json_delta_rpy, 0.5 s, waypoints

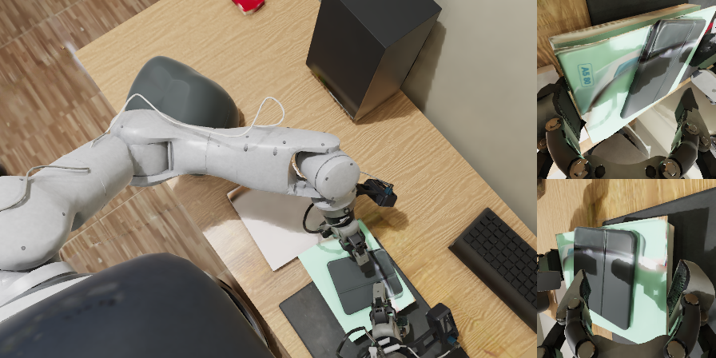R 397 -143 75, 59 44 -68, -8 -81 -59, 88. L 402 -22 80, -5 -57 -82, -7 -82 57, 103. Camera 210 4 974, 16 21 -96, 80 -60 0

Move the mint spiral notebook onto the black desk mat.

{"right": {"position": {"x": 0.0, "y": -49.3, "z": -2.8}, "rotation": {"roll": 1.9, "pitch": -0.2, "yaw": -0.9}, "grip": 0.70}, "left": {"position": {"x": 0.7, "y": -73.0, "z": -2.3}, "rotation": {"roll": -1.3, "pitch": 0.2, "yaw": -3.6}, "grip": 0.83}}
